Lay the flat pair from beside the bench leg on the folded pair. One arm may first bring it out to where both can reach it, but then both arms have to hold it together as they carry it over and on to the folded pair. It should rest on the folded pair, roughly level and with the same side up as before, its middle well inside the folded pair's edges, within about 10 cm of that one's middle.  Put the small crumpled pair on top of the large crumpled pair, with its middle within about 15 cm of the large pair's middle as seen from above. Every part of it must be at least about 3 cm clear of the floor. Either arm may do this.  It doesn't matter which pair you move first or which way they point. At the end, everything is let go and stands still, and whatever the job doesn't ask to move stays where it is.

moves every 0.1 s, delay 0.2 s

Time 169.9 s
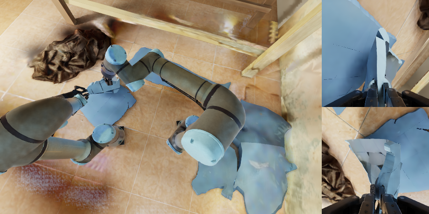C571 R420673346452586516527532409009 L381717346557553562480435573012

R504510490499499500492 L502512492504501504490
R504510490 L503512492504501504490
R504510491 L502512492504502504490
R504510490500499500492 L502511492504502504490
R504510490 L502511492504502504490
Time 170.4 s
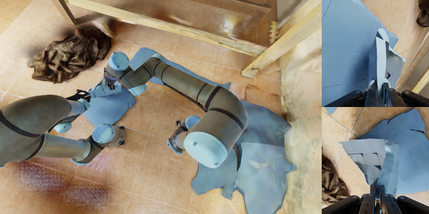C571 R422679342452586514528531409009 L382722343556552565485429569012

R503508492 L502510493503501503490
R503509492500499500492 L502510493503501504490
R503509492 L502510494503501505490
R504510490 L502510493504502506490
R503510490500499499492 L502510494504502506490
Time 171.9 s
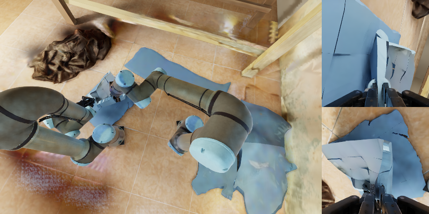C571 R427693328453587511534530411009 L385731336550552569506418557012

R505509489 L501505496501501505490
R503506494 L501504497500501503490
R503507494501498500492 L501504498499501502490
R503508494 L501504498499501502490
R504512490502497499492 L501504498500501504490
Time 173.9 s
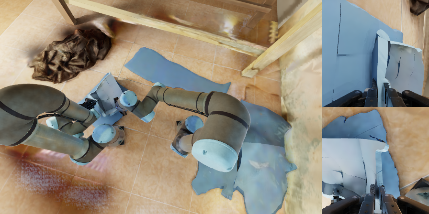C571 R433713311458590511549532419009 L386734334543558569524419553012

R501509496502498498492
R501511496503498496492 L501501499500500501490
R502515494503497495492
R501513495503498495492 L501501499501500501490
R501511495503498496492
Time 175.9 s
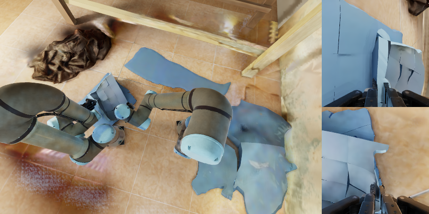C571 R435729304473595518563531428009 L386734333541558570526419552012

R499502500
R499502500501499499492
R499502500
R499501500
R499502499501500499492
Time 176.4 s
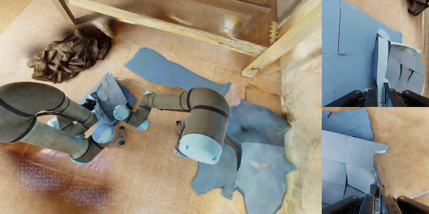C571 R435730304476595518564530429009 L386734333540558571527419552012

R499502499
R499502499
R499501500501499500492
R499502500
hold
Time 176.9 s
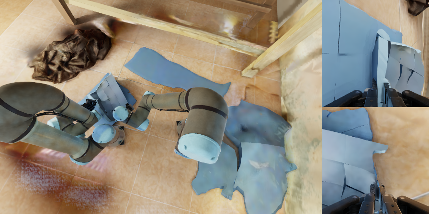C571 R435731303477595519564530430009 L386734333540558571527419552012

hold
hold
hold
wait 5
R500498500500500499540 L498499496500500500538
R500497499500500499540 L496498493500500500538
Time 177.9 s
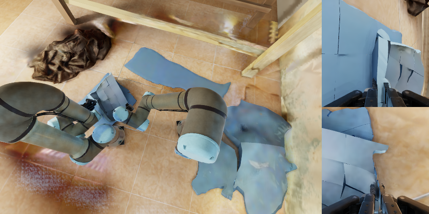C571 R435732303477595520565530430009 L386734333540558571527419551012

R501492499500500500540 L494494490500500500538
R503488498500500500538 L493492490501500500527
R504485498500500500525 L492490488501500500515
R504486498500500500513 L492491488
R502490499 L494492492
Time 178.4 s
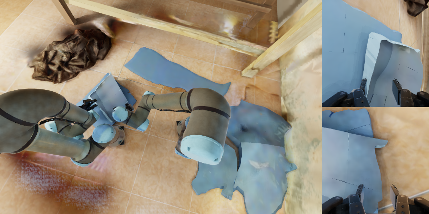C571 R435729303477595519565530431054 L384733330541558571527418551049

R503489498 L496490495
R503487497 L497487497
R504483497 L496483496
R503484498 L497484496
R504485498 L497483496
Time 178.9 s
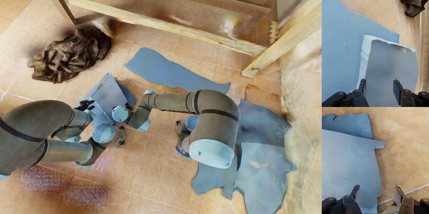C571 R437724301477595519566530431060 L382728326541558571526418551050

R504484498 L497483497
R504484497 L496483497
R503484498 L497484497
R503485498 L498483498
R504485498 L499483499
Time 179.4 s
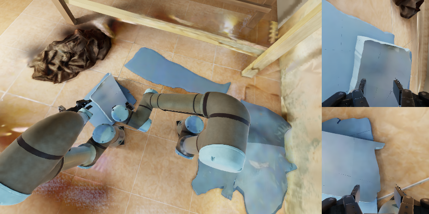C571 R438717300477595519566530431060 L381722324541558571526418551050

R504484497 L499483500
R504484497 L498483499
R504484498 L498482499
R504485498 L498482499
R504485498 L499482499
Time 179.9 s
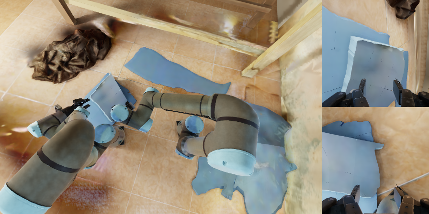C571 R440710298477595519566530431060 L381714324541558571526418551050

R502490498 L499489499
R501495500 L499495500
hold
hold
hold
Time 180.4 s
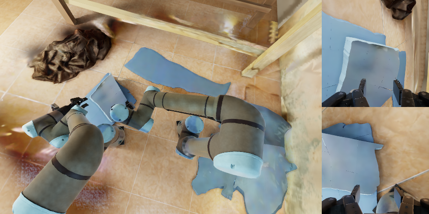C571 R441706298477595519566530431060 L381709323541558571527418551050

hold
R501499504500502499500
R502497515500504499500
R504495531500508500500
R508493548499512500500
R513490561499516500500
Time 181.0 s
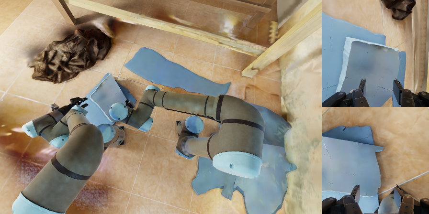C571 R441705299478595520564530429060 L380709323541558571527418551050

R521487574498520499500
R530485584499523499500
R540483591498525499500
R551482594498527500500
R563481595498529500500
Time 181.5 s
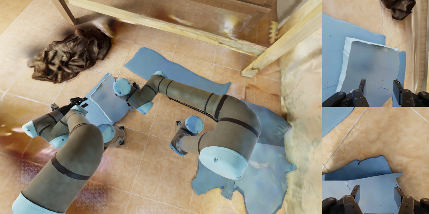C571 R451700332486596524540528413060 L380709323541558571527418551050

R575480592498531500500
R586479587498531500500
R595478579497532501500
R601478568498531501500
R605479557498531501500
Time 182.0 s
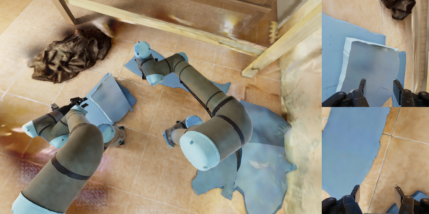C571 R483691374497597524496524403060 L380709323541558571527418551050

R607479545498530501500
R605480533498529501500
R600481522498527501500
R593483512499525501500
R583484505499522502500
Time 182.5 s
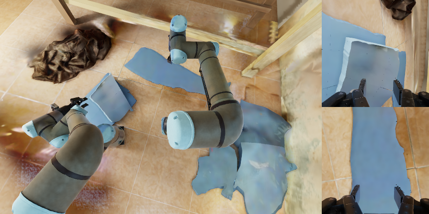C571 R531682397507598520451521415060 L380709323541558571527418551050

R571486500499519502500
R557488497499515501500
R542492496499511500500
R525495497500507500500
R511498499500503500500
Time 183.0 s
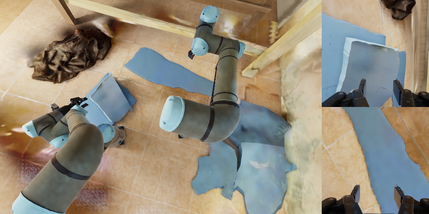C571 R565675399510598515427518434060 L380709323541558571527418551050

R502499500
R500500500
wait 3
R504500499500501501500
R514500498500504501500
R529500495500508501500
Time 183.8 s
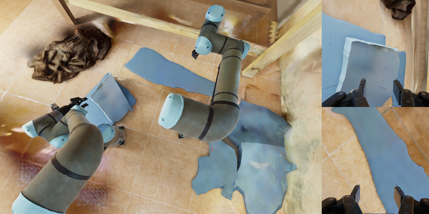C571 R569674398511598515424518437060 L380709323541558571527418551050

R545500492499512501500
R559500486499516501500
R571500480499520501500
R580500472499523501500
R586500462499526502500
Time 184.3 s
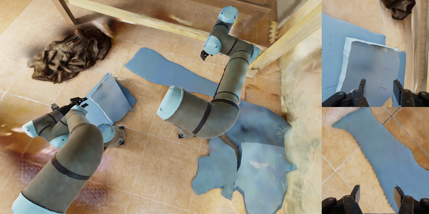C571 R587674394512599512414516451060 L380709323541558571527418551050

R590500452499528503500
R591500441500529503500
R589500431500530503500
R584500421500531502500
R576499413500532503500
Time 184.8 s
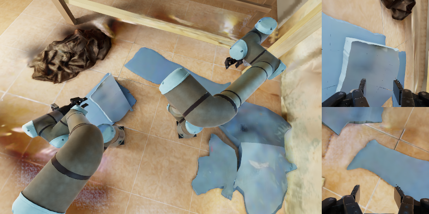C571 R627675373512599505401513491060 L380709323541558571527418551050

R568500406500532503500
R558499403501532503500
R548500401501531502500
R537499402501529502500
R526499406501527502500
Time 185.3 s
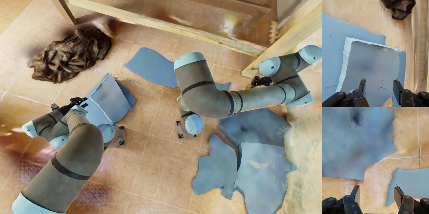C571 R657675337509600500407509535060 L380709323541558571527418551050

R517499413501525502500
R510500422501522502500
R505500432501519501500
R502500445501515501500
R499499460501512501500
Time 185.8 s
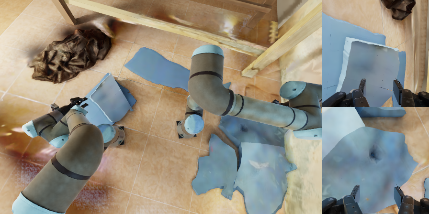C571 R669674295506600499430505571060 L380709323541558571527418551050

R499499476501507501500
R499500490500503500500
R501500498
hold
hold
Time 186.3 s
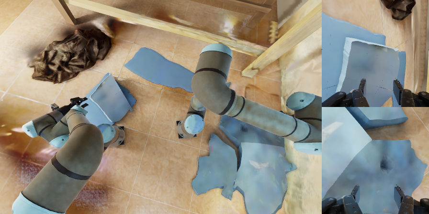C571 R669674278505600499442504582060 L380709323541558571527418551050

hold
R500500496500501500500
R499501487501504500500
R497503472501508501500
R493505457501513501500
R489506443501516501500
R483507432501520501500
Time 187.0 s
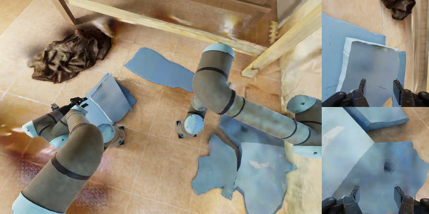C571 R669675271504600499448503585060 L380709323541558571527418551050

R476508423502523501500
R467510417502526501500
R458510413503528501500
R448510412503529501500
R438511414503531501500
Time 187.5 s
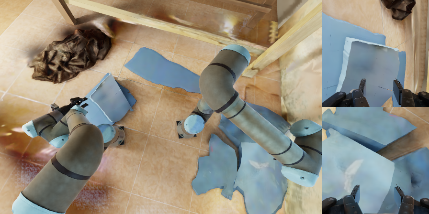C571 R658678238503600500480500598060 L380709323541558571527418551050

R428512418503531500500
R420512424503532500500
R414511432503532500500
R410511442503532500500
R408511453503531499500
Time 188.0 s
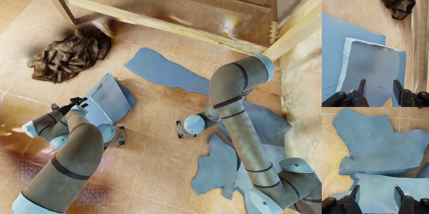C571 R627683200503600503528496596060 L380709323541558571527418551050

R409510463502529499500
R413509472502527499500
R419508481502525499500
R427508488502522499500
R437507494502519499500
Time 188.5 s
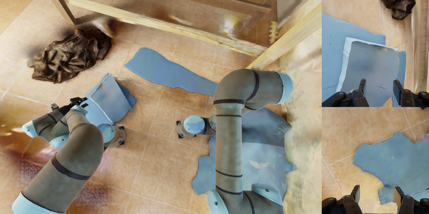C571 R586687181506600505569492572060 L380709323541558571527418551050

R449506497501515499500
R462504500501512499500
R478503501500507500500
R491501500500503500500
R498501500
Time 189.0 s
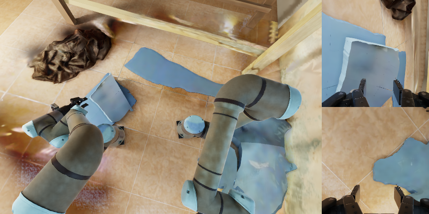C571 R561690179509599505585490552060 L380709323541558571527418551050

hold
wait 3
R501509498
R503534494
R507566493500501500500
R511587496
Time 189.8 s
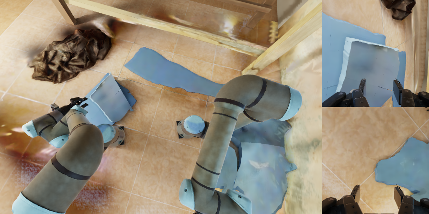C571 R560692178509600505586490551060 L380709323541558571527418551050

R515591504501502500500
R516578510
R512553511
R506524506
R502506501
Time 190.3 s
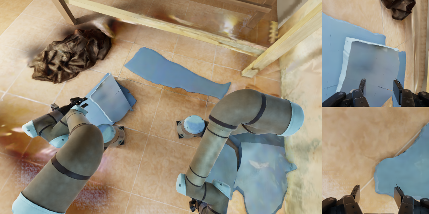C571 R565727179509599505587490549060 L380709323541558571527418551050

hold
hold
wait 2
R500505500500501500472
R500509500500501500472
R500513500500501500474
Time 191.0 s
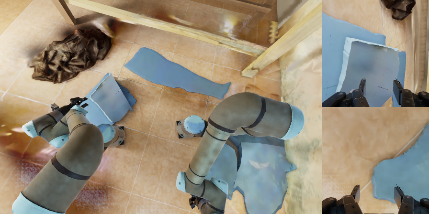C571 R566731179509599505587490549059 L380709323541558571527418551050

R500511500500500500491
R500511501
R500509501
R500509501
R500508500
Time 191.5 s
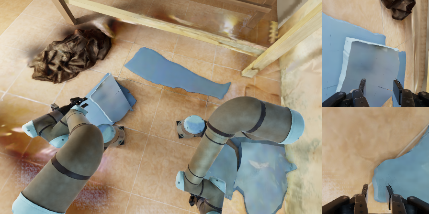C571 R566736179509599505587490548032 L380709323541558571527418551050

R500508500
R500507500
R500505501
R500505501
R500505501
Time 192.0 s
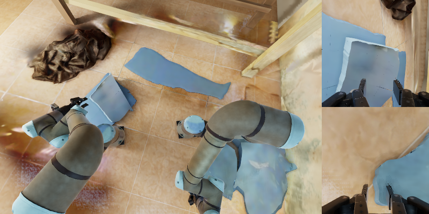C571 R566739179509599505587490548032 L380709323541558571527418551050

R500505501
R500504501
R500504501
R500504500
R500503500
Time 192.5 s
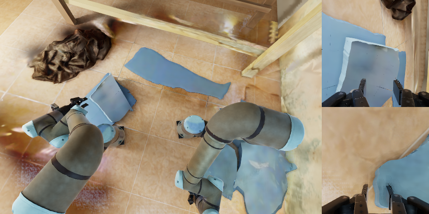C571 R566741179509599505587490548032 L380709323541558571527418551050

R500503500
R500503501
R500503501
R500503501
R500503500
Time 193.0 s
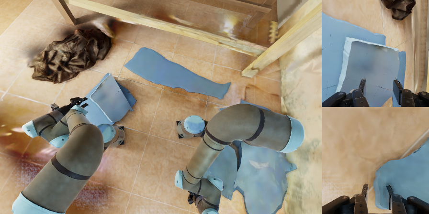C571 R566742179509599505587490548032 L380709323541558571527418551050

R500503500
R500503501
R500503501500501500500
R500503501
R500502501
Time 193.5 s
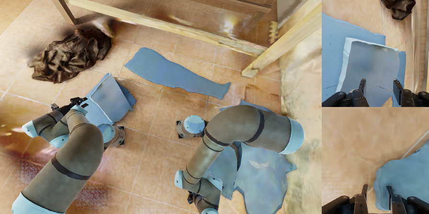C571 R566743179509600505587490548032 L380709323541558571527418551050

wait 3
R500502501
R500502500
R500503500
R500502500
hold
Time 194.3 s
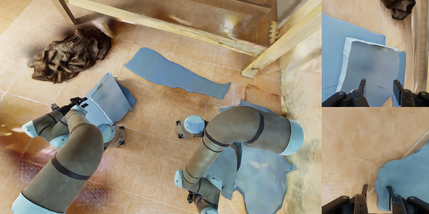C571 R566744179509600505587490548032 L380709323541558571527418551050

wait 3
R500502500
R500503500
R500503500
R500503501
R500502501
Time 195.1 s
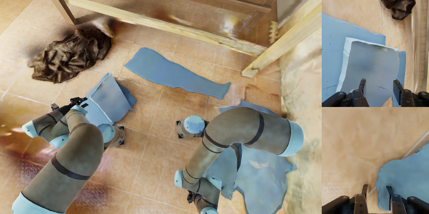C571 R566745179509600505587490548032 L380709323541558571527418551050

R500502501
R500500500
R500500500
hold
R500494501
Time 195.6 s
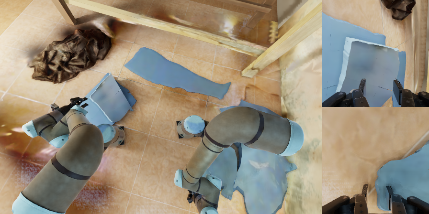C571 R566745179509600505587490548032 L380709323541558571527418551050

R500495500
R500495499
R500498499
R500499499
R500500499499500500468
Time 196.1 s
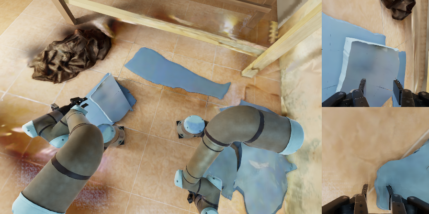C571 R567744180509599505587490547032 L380709323541558571527418551050

R500501499499500500468
R500502500500500500471
R499502500500500500487
R500501500500500500489
R500500500500500500490
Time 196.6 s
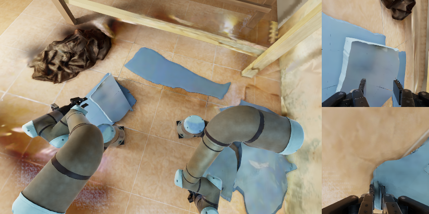C571 R567744179509600505587490547011 L380709323541558571527418551050

R500500500500500500490
hold
hold
hold
hold
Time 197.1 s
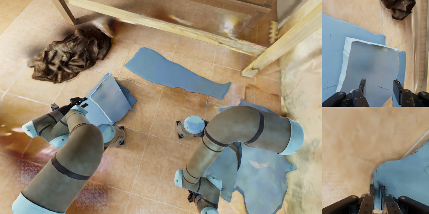C571 R567744179509600505587490547011 L380709323541558571527418551050

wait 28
R501494500
R501488501
R501485501
R501484501
R502484500
R502482500
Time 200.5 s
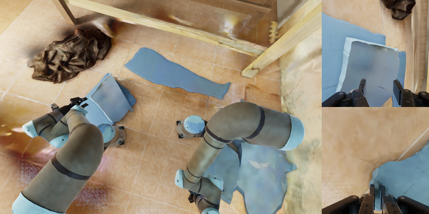C571 R567741180509599505587490547010 L380709323541558571527418551050

R502486500
R502485501
R502485501
R503482501
R502486501
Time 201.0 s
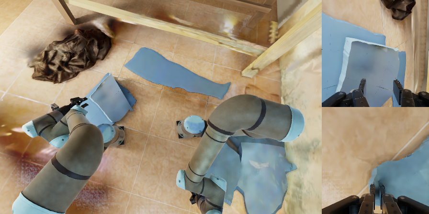C571 R568734181509599505587490547009 L380709323541558571527418551050

R503485502
R503485502
R504483502
R503485502
R503485502
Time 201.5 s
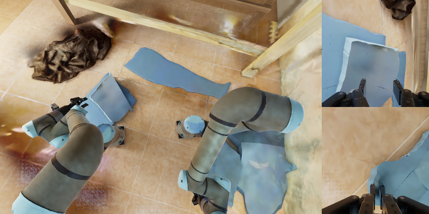C571 R569728182509599505587490547009 L380709323541558571527418551050

R504485502
R504484502
R504485503
R504485503
R505484503
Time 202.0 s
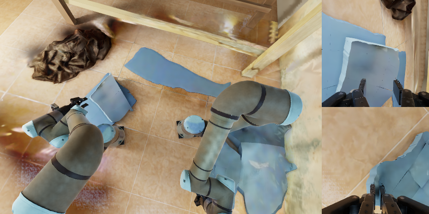C571 R570722183509599505587490547009 L380709323541558571527418551050

R505484503
R504485504
R505485504
R505484504
R506484504
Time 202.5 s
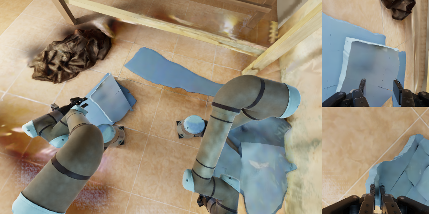C571 R572715185509599505587490547009 L380709323541558571527418551050

R505485504
R505485504
R505484504
R506484505
R506484505
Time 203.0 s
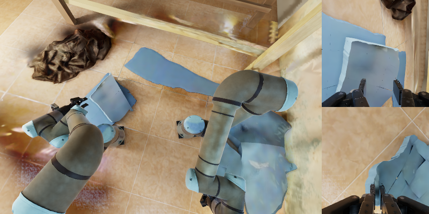C571 R574708188509599505587490547009 L380709323541558571527418551050

R506485505
R506485505
R506485505
R506484505
R504489503
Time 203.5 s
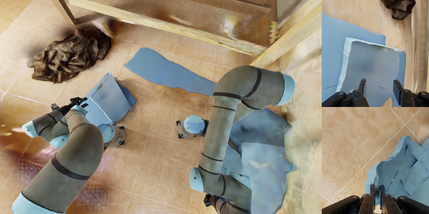C571 R577702190509599505587490547009 L380709323541558571527418551050

R504489503
R505488504
R506484505
R506485506
R504490503
